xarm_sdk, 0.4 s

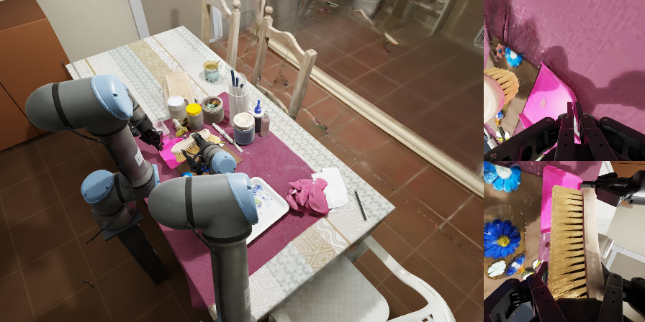R 414 321 139, 12 85 -52, -25 53 81, 67. L 284 480 48, 18 -41 -89, -55 71 -44, 6. Camera 79 -459 1082, 35 50 -79, 82 -58 0
right.set_servo_cartesian([413.7, 321.3, 139.0, 122.7, 15.9, -177.9])
right.set_gripper_position(650)
left.set_servo_cartesian([283.8, 480.1, 47.7, -153.7, -5.5, -144.8])
left.set_gripper_position(58)

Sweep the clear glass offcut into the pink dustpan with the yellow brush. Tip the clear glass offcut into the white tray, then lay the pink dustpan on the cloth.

right.set_servo_cartesian([414.9, 315.9, 140.9, 122.7, 15.9, -177.9])
right.set_gripper_position(275)
left.set_servo_cartesian([283.6, 480.4, 47.6, -153.8, -5.6, -144.8])
left.set_gripper_position(0)
